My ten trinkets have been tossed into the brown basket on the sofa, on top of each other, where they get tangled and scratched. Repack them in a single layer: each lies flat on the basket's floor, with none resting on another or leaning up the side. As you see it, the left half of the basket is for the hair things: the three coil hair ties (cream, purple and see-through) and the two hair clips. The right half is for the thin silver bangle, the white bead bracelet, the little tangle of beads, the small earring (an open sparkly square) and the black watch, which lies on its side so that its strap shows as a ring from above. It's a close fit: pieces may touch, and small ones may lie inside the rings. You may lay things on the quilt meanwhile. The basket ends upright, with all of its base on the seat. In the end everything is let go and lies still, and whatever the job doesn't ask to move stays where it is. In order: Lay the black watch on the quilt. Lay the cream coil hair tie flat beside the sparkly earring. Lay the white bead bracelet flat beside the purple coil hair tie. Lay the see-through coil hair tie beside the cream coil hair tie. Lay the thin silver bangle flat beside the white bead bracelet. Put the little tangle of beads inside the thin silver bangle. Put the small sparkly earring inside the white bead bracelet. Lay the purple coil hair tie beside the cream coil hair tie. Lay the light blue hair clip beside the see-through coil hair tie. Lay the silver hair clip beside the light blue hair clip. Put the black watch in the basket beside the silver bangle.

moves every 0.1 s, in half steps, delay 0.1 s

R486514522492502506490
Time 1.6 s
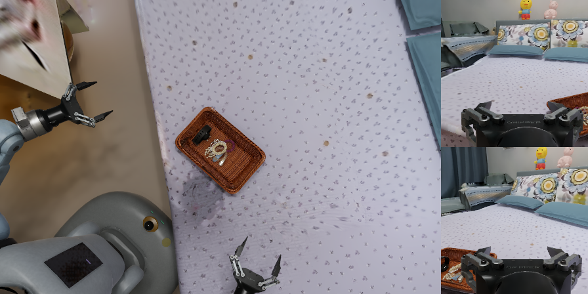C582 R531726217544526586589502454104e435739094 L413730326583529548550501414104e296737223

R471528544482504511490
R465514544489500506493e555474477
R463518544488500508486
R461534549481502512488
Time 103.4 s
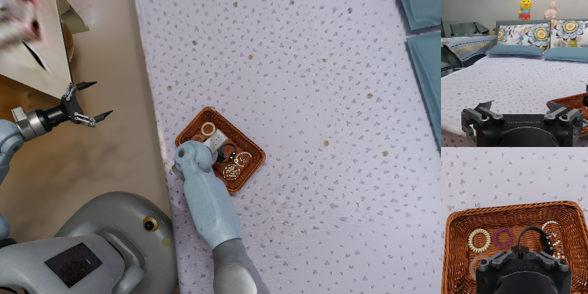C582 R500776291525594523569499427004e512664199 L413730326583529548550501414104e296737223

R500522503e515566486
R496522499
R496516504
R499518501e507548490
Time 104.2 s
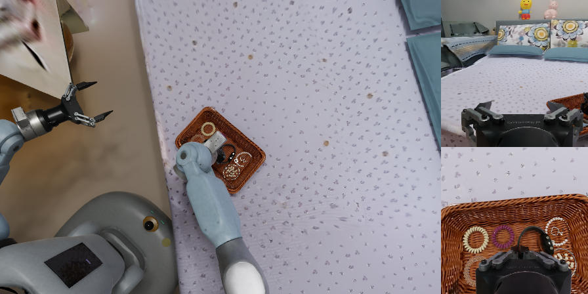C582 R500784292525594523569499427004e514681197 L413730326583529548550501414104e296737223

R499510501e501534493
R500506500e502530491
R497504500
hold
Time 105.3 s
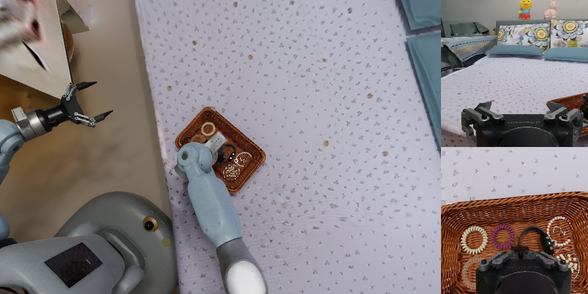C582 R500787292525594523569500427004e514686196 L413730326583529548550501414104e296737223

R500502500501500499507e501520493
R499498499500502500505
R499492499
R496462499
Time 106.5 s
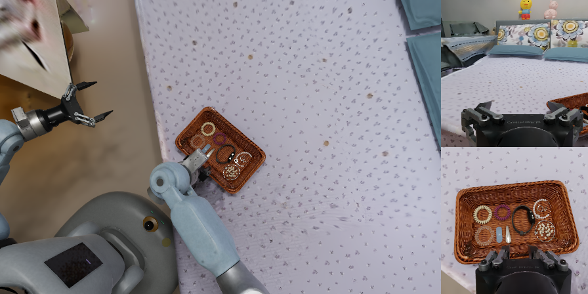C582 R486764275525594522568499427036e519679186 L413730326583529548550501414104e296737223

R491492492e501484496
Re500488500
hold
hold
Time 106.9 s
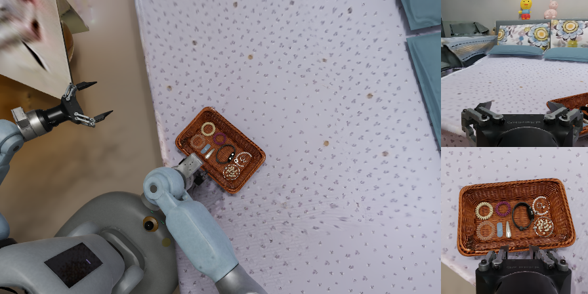C582 R484762273525594523569500427039e519677185 L413730326583529548550501414104e296737223

hold
hold
hold
hold
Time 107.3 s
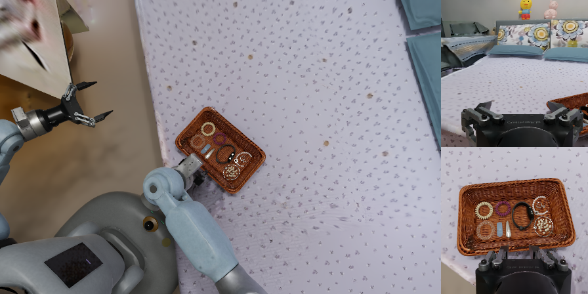C582 R484762273525594523569499427039e519677185 L413730326583529548550501414104e296737223

hold
hold
hold
hold
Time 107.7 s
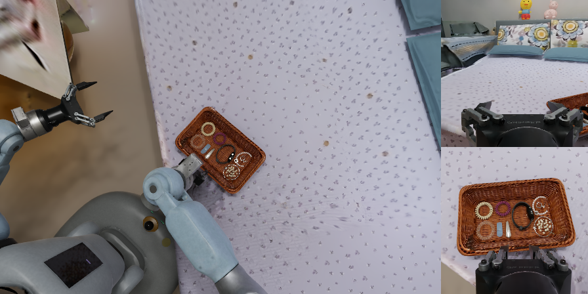C582 R484762273525594523569499427039e519676185 L413730326583529548550501414104e296737223

hold
hold
hold
hold
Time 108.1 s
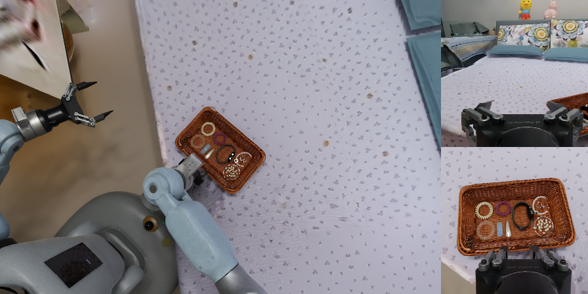C582 R484762273525594523569499427039e519676185 L413730326583529548550501414104e296737223

done
